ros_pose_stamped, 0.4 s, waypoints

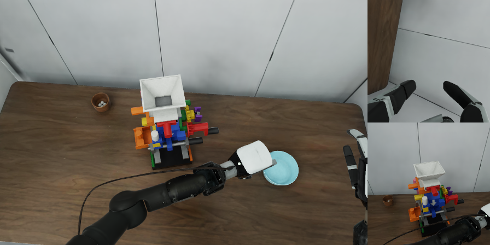R 392 -408 375, 90 11 -43, 39 24 89, 37, tips -6 128 182, -7 183 178, -16 123 108, -30 128 112, -51 130 118. L 416 -283 71, 7 -30 -95, 21 -93 30, 25, tips 46 138 168, 44 181 163, 39 129 100, 54 131 101, 76 130 103. Camera 102 -56 1005, 44 4 -90, 8 -100 0
right_pose: {position: {x: 0.3924, y: -0.4077, z: 0.3747}, orientation: {x: 0.495, y: 0.684, z: 0.366, w: 0.391}}
right_gripper: {position: 0.0372}
right_thumb: {thumb_x: -0.0058, thumb_y: 0.1276, thumb_z: 0.1815}
right_index: {index_x: -0.0067, index_y: 0.1829, index_z: 0.1777}
right_middle: {middle_x: -0.0162, middle_y: 0.1228, middle_z: 0.1085}
right_ring: {ring_x: -0.0298, ring_y: 0.1283, ring_z: 0.1121}
right_little: {little_x: -0.0510, little_y: 0.1299, little_z: 0.1181}
left_pose: {position: {x: 0.4158, y: -0.2827, z: 0.0711}, orientation: {x: 0.982, y: 0.112, z: 0.017, w: 0.153}}
left_gripper: {position: 0.0250}
left_thumb: {thumb_x: 0.0462, thumb_y: 0.1383, thumb_z: 0.1676}
left_index: {index_x: 0.0436, index_y: 0.1814, index_z: 0.1632}
left_middle: {middle_x: 0.0394, middle_y: 0.1286, middle_z: 0.1003}
left_ring: {ring_x: 0.0543, ring_y: 0.1308, ring_z: 0.1013}
left_little: {little_x: 0.0760, little_y: 0.1302, little_z: 0.1030}

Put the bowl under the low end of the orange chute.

right_pose: {position: {x: 0.3925, y: -0.4077, z: 0.3750}, orientation: {x: 0.495, y: 0.684, z: 0.366, w: 0.391}}
right_gripper: {position: 0.0442}
right_thumb: {thumb_x: -0.0057, thumb_y: 0.1279, thumb_z: 0.1815}
right_index: {index_x: -0.0067, index_y: 0.1825, index_z: 0.1777}
right_middle: {middle_x: -0.0162, middle_y: 0.1229, middle_z: 0.1084}
left_pose: {position: {x: 0.4190, y: -0.2977, z: 0.0372}, orientation: {x: 0.981, y: 0.119, z: 0.014, w: 0.155}}
left_gripper: {position: 0.0218}
left_thumb: {thumb_x: 0.0464, thumb_y: 0.1377, thumb_z: 0.1677}
left_index: {index_x: 0.0437, index_y: 0.1819, index_z: 0.1633}
